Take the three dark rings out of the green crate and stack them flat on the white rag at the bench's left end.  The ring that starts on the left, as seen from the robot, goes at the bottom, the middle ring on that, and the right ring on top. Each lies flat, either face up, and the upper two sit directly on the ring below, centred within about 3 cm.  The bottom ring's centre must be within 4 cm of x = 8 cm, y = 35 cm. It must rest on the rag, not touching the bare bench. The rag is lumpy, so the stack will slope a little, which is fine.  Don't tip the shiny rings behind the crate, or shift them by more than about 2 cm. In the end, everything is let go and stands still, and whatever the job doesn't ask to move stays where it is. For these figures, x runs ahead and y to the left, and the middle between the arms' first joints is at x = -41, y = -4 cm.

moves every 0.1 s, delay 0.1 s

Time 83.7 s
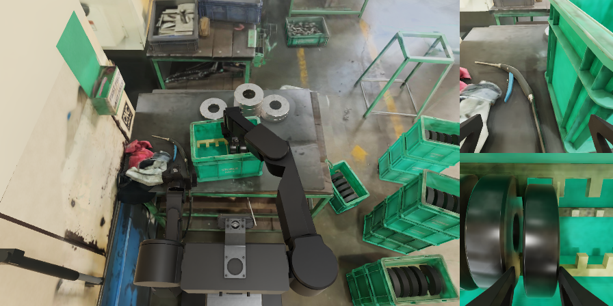C559 R503772429501600492401500487041e539697369 L447774394502536593600501498099e433787278

R496516495
R496518494
R496519494
R496519493497500500500e487509497
R496518493497500500500e487509497
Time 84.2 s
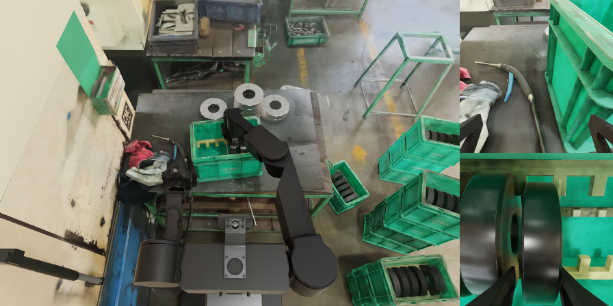C559 R503775429500600491401499487040e538699369 L447774394502536593600501498099e433787278

R499512496
R497509497
R497509496
R498509496
R497509496
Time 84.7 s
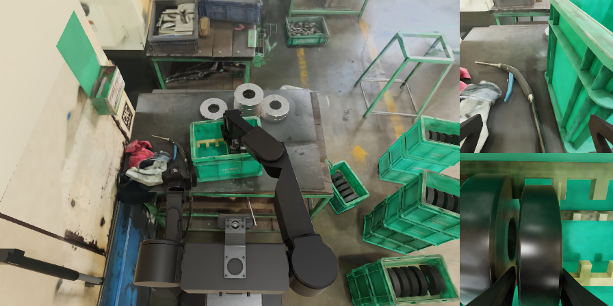C559 R503776428501600490401500486040e536699368 L447774394502536593600501498099e433787278

R497509496499500500496
R498507496
R499503497
hold
R499498500
